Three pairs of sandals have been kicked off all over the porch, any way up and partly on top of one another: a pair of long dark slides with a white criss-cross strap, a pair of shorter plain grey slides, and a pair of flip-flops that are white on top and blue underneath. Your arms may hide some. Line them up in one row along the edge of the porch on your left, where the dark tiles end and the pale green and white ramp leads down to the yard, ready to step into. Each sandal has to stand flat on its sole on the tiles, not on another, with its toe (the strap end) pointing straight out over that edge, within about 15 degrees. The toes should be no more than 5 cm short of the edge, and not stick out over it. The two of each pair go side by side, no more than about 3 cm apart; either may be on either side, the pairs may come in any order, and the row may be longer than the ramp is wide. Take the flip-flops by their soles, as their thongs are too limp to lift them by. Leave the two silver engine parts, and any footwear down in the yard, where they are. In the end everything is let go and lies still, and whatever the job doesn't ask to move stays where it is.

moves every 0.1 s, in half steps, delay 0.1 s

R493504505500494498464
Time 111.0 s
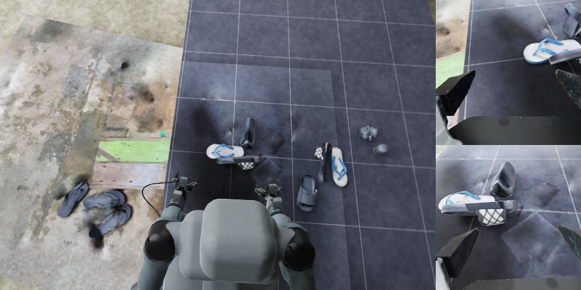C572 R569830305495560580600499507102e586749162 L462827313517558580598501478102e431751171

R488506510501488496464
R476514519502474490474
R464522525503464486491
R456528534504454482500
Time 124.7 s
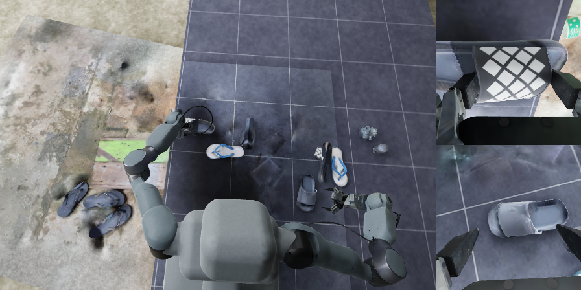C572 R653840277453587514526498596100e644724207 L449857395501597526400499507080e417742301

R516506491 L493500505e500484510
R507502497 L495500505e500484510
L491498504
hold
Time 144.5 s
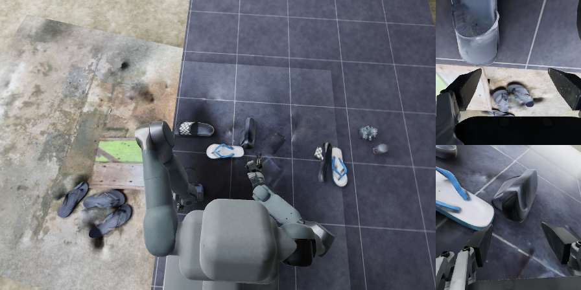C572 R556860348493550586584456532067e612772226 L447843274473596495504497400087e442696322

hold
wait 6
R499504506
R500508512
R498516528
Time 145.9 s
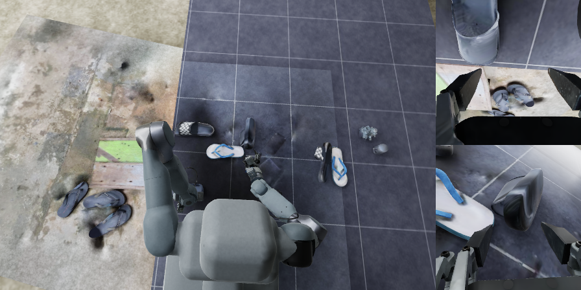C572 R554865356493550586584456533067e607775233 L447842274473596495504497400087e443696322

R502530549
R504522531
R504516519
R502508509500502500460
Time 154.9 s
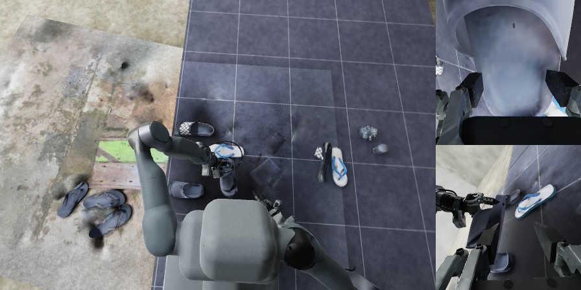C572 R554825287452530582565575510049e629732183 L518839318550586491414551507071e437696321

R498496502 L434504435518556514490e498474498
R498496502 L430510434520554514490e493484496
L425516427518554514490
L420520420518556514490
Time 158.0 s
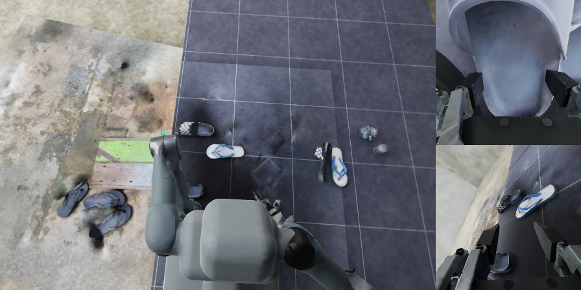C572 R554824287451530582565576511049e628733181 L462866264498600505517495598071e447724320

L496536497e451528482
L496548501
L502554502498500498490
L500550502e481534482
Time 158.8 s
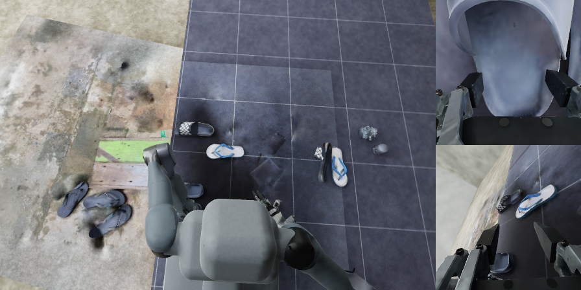C572 R554824287451530582565576511049e628733181 L462882264500600503518497598071e438735314

L502504502500500500516e491504496
L502502502500500500513e489502496
hold
hold
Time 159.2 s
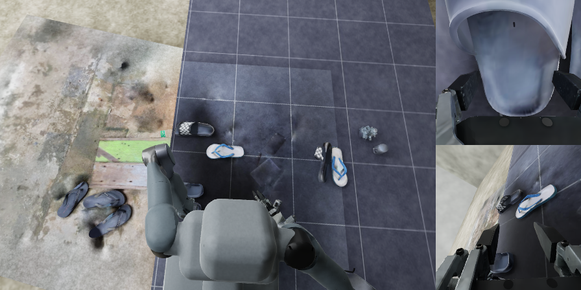C572 R554824287451530582565576511049e628733181 L462882264499600503518497598086e437736313

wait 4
L500490500
L502480500
L502460502
L501444504e472460508
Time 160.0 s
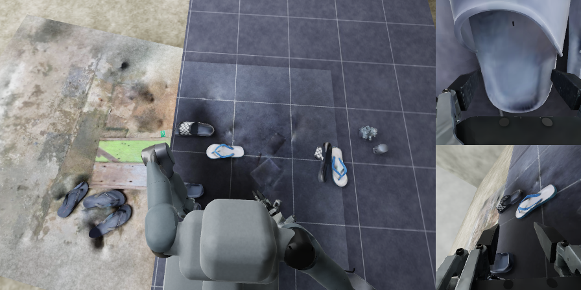C572 R554824287451530582565576511049e628733181 L462880264499600503518497598086e436734314

L512440523499500496516e471444512
L526442542500498492516
L541458578500496488511
L548474592499496484500
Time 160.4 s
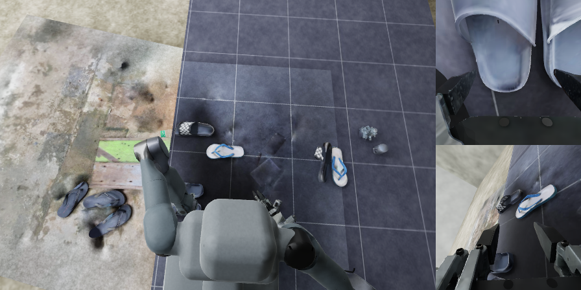C572 R554824287451530582565576511049e628733181 L465869270502600502517498599100e433723316

L553486617502496482500
L550492623502494482500
L553494631502494482500
L551494629501496484500
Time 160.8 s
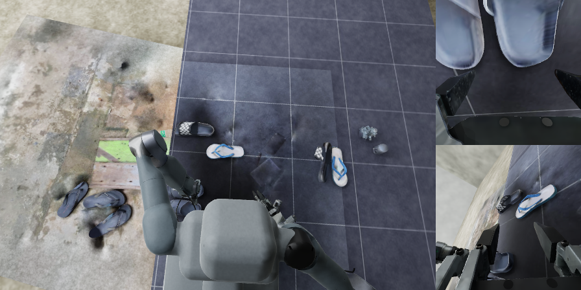C572 R554824287451530582565576511049e628733181 L476866290516599499514498599102e432712319

L555494632503496484500
L555494628503496484500
L553492627501496486500
L553492629501496486500
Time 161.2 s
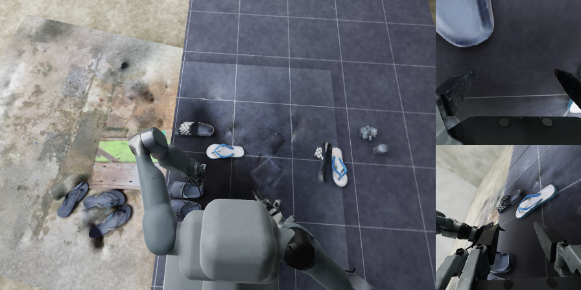C572 R554824287451530582565576511049e628733181 L487865313527596499511498599102e433709319

L556492632504496482500e502522498
L554494625502494482500e501534496
L550496623500494482500
L551494627500494482500
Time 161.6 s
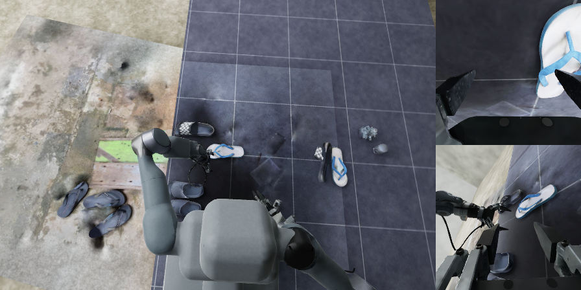C572 R554824287451530582565576511049e628733181 L498864337539592498508499600102e435713319

L546496614501494486500
L539496600502496488500
L527498569502498492500e512540492
L515498548503496495500e502532492
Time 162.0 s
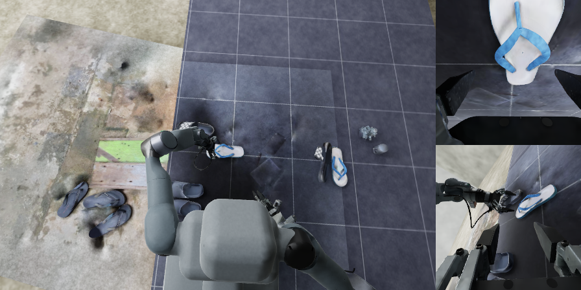C572 R554824287451530582565576511049e628733181 L508863357548588498506499600102e441721319

L505500524
L500500508
hold
hold
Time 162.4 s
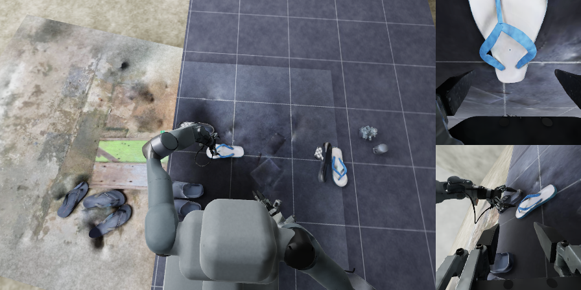C572 R554824287451530582565576511049e628733181 L509863361550587500504498600102e441725318

hold
L504506501
L508512500
L519528498
L527540497
L533554497
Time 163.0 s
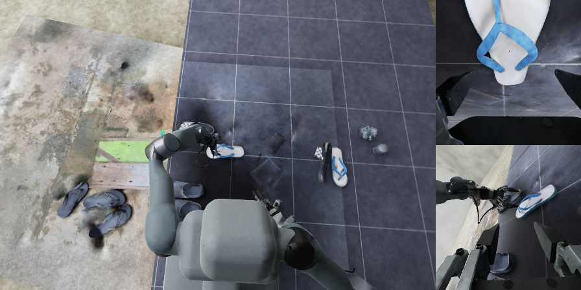C572 R554824287451530582565576511049e628733181 L511867361550587500504498600102e444729317

L533562499500502500500
L531558500e543576468
L524550505e540570465
L516532510
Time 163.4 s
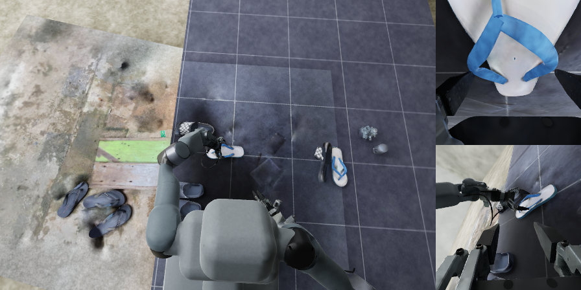C572 R554824287451530582565576511049e628733181 L518878359550587498506499600102e453742313

L511520506
L503510507502500500460
L500504502500500500460
L502500502500500500460
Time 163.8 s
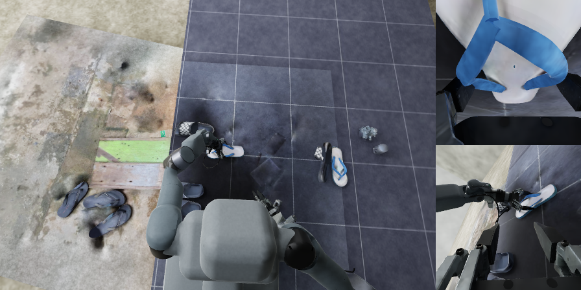C572 R554824287451530582565576511049e628733181 L520882360550587499505499600087e458748309

L504500503502500500460
L504500503502500500460
L504500503502498500460
hold
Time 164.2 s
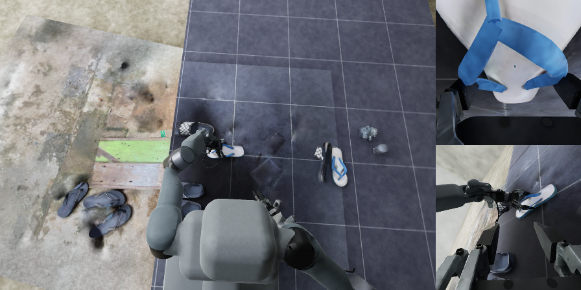C572 R554824287451530582565576511049e628733181 L520882360550587499505499600083e457748309

hold
hold
hold
R511504504497502495518 L502492502
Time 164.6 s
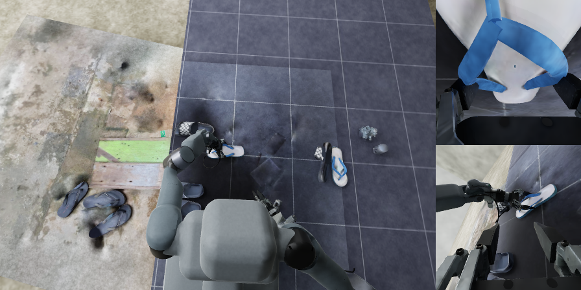C572 R554824287451530582565576511049e628732182 L520882360550587499505498600083e457747310

R525508509496502489518 L502482502
R552514517492504478513 L495462497
R573522523488506467500 L489448494
R592526531486508458500 L468446477498504500490
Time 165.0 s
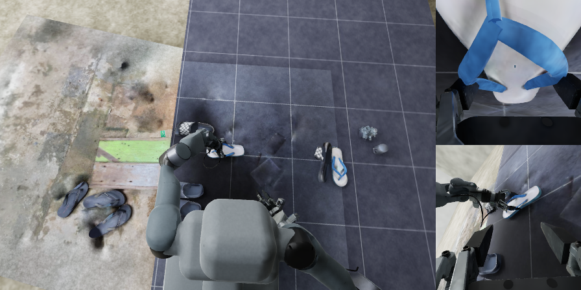C572 R562828290458540582574567505066e631729184 L519877360550587500504498600083e452742312

R603528536483508452500 L453450460
R605528538482508449500 L424470443e400452498
R603526537484508450500e510496518 L412482431498504502490e399464485
R602524539485508454500e503512513 L409486424496504499490
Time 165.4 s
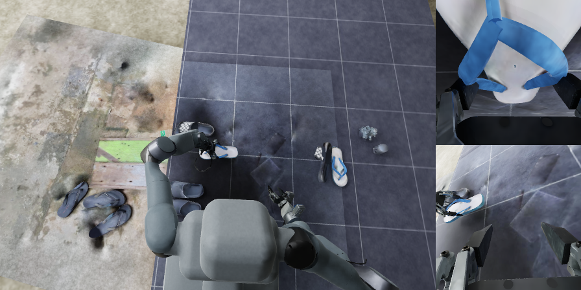C572 R584835296482562577593536492067e637724189 L505870353549587499506498600083e435730315

R608526543487510456500 L411484427
R611528545487508456500 L401488426496504499490
R616532542486508458500 L397492424
R618532541487508456500 L402490431
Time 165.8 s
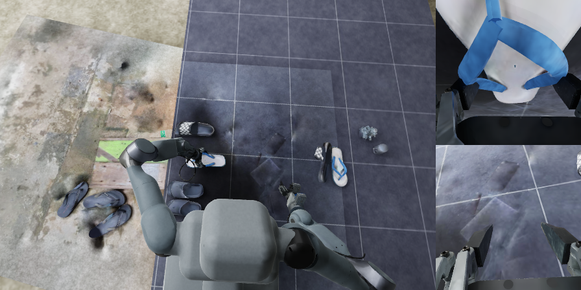C572 R606842304509572569599503484067e637729193 L485867339549587496508500600083e417724309

R616534540485508454500 L400490430498504500490
R613534538483510452500 L413490437
R613532538484510450500e466586536 L425492448
R611534537484510450500e460588545 L452494464498502500490
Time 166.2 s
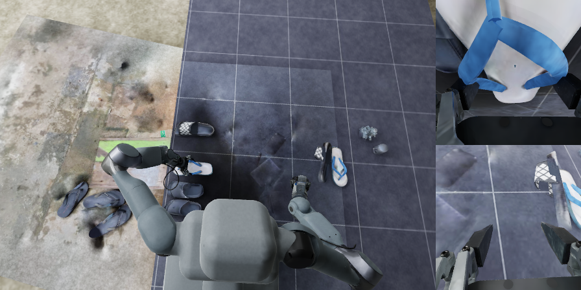C572 R630849311538571559592466481067e634742201 L465866326549587495510500599083e405718303

R615536536482512449500 L468496475
R603532534485510456500 L489494492
R592528529487510463500 L495498497
R568522516489508473500
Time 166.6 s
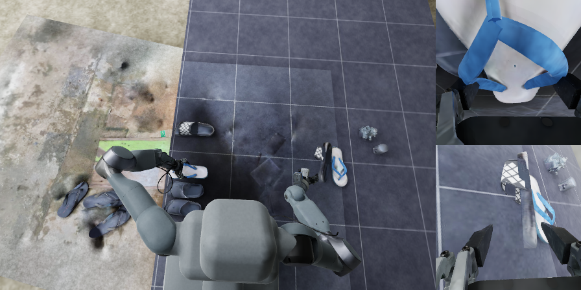C572 R651855319564559548574436481067e626757211 L459866322549587494511501599083e401717300

R545514509493504482500
R524506503498502491500
R509504498e506498511
Re507494507
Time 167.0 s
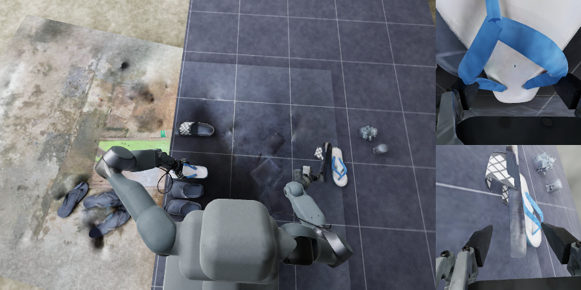C572 R658858321572554544566428481067e623762217 L459865322549587494511501599083e401717300

R506496501
R504496501
R504498501
R504498501
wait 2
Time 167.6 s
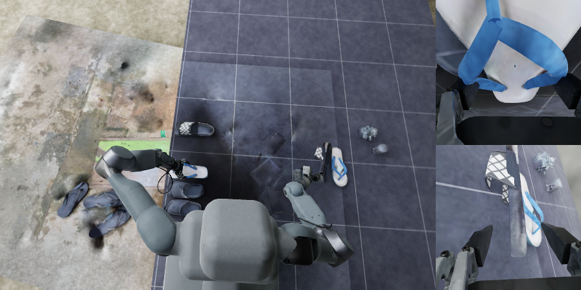C572 R659858320572554544566427481067e624761218 L459865322549587494511501599083e401717300

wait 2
R505504503 L500506502
R511508506 L500510502
R523520515 L500526502
R534528521 L501536504
